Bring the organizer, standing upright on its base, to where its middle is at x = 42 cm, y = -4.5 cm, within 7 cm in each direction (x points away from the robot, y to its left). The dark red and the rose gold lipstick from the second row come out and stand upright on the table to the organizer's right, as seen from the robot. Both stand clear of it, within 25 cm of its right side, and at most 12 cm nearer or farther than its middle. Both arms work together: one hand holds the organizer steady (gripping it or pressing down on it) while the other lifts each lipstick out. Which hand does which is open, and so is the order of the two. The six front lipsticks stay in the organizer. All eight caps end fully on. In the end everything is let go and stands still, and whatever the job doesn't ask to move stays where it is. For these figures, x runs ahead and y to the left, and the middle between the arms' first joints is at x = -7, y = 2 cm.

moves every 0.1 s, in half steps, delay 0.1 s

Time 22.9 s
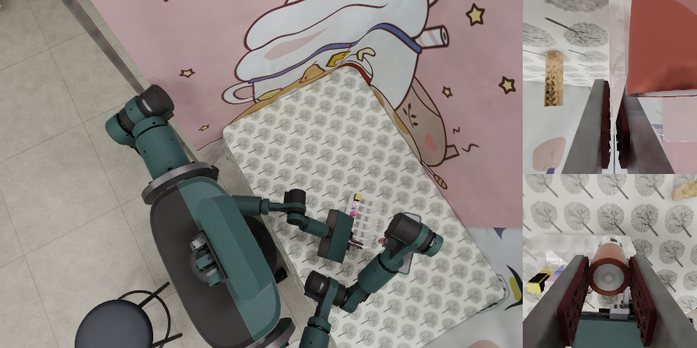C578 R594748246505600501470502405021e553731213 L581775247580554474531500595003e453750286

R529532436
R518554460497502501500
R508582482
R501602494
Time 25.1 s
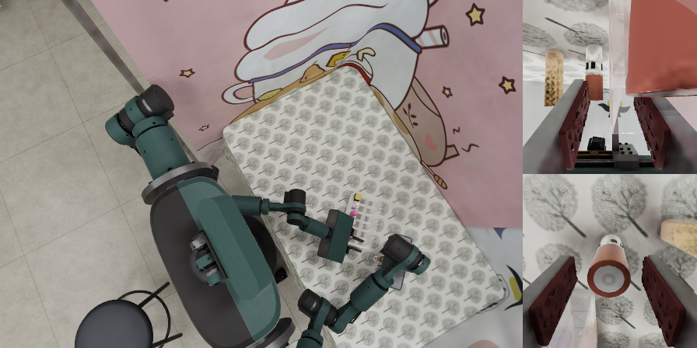C578 R598777236503600498469500405038e549745199 L581774248581553474530500595026e452750286

R499454497 L471472511500502500500
R498432495 L457462520500506500500
R495430484498500492500 L457462529499514502500
R493434471496500486500 L460462535499520502500
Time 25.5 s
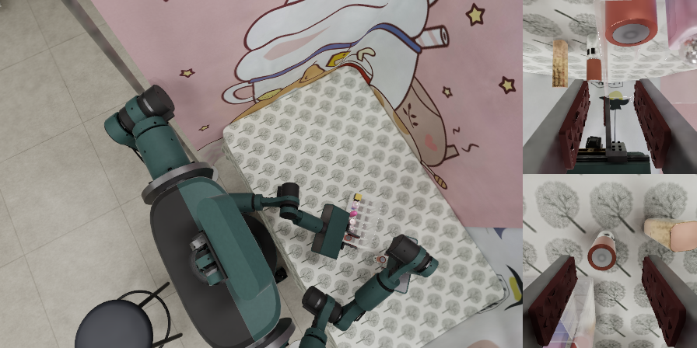C578 R598766235505600498469499405038e551743201 L574768251579553471534500594026e449752287

R495456477497500489500 L473472528498514499500
R495474484498500495500 L484484516498508499500
R498488492 L493494508
hold
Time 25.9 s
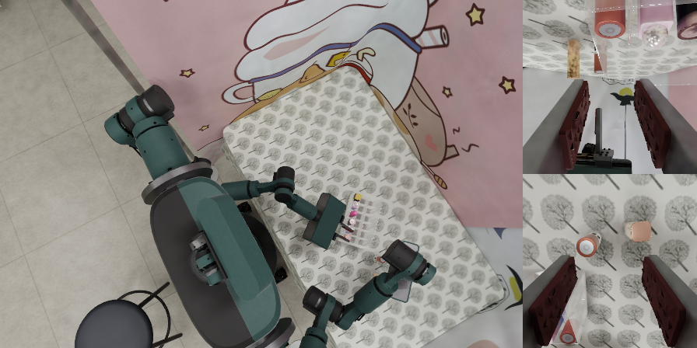C578 R597758231510599496469499405038e552742202 L569762256576553463543501590026e448755293

hold
hold
hold
hold
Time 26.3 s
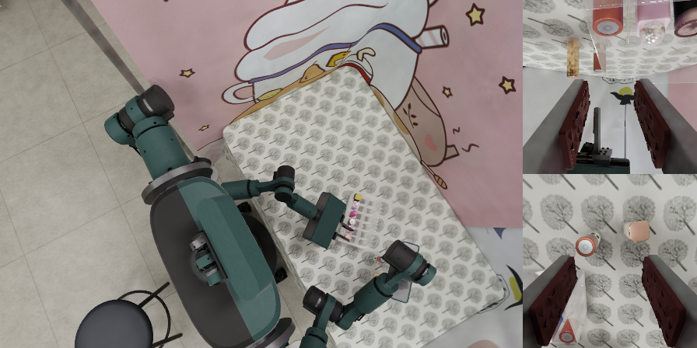C578 R597758231510599496469499405038e552741202 L569762256576553463543501590026e448755293

hold
hold
hold
hold
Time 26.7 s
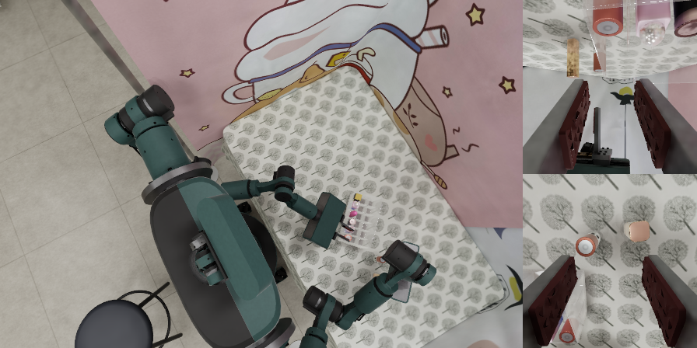C578 R597758231510599496469499405038e552741202 L569762256576553463543501590026e448755293

hold
hold
hold
hold
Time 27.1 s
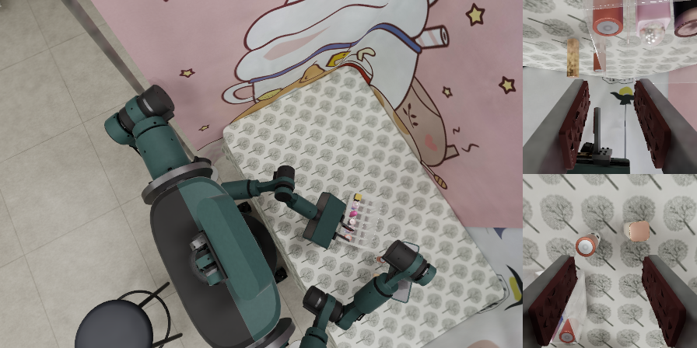C578 R597758231510599496469499405038e552741202 L569762256576553463543501590026e448755293

done
